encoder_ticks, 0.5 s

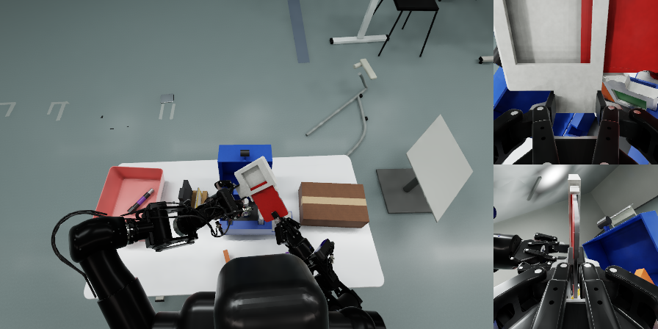R joints -16 -16 60 114 -124 -17 14, 337 -96 267, 80 54 26, 58 -59 -56, 6. L joints -108 34 23 -109 84 -17 21, 428 22 257, 60 -51 -62, -80 -45 -41, 45. Camera 32 2 1157, 49 -1 -87, -3 -100 -1
1869,1867,2733,3346,632,1855,2205,6,815,2437,2309,805,2999,1857,2284,45

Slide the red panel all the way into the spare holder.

1908,1884,2731,3344,631,1883,2177,0,815,2437,2309,805,2999,1857,2285,0
